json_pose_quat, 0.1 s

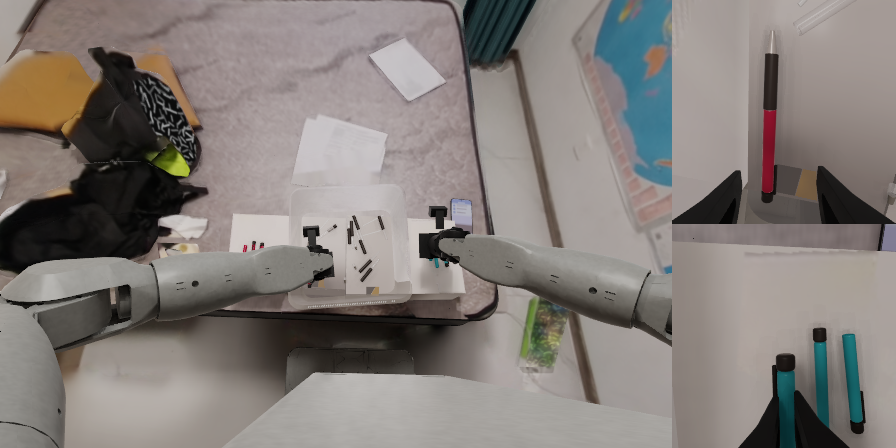R 457 -204 186, 30 1 -95, 3 -100 0, 9. L 387 128 185, 20 11 -97, 13 -99 -8, 45. Base. Head 0 68. Camera 160 58 1094, 37 1 -93, 2 -100 0
{"right": {"position": [0.457, -0.204, 0.186], "rotation": [0.001, -0.988, -0.013, -0.154], "gripper": 0.009}, "left": {"position": [0.387, 0.128, 0.185], "rotation": [0.048, -0.992, -0.061, -0.104], "gripper": 0.045}, "base": [0.000, 0.000, 0.000], "head": [0.000, 1.187]}

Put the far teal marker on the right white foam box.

{"right": {"position": [0.457, -0.205, 0.185], "gripper": 0.000}, "left": {"rotation": [0.047, -0.992, -0.063, -0.103], "gripper": 0.047}}
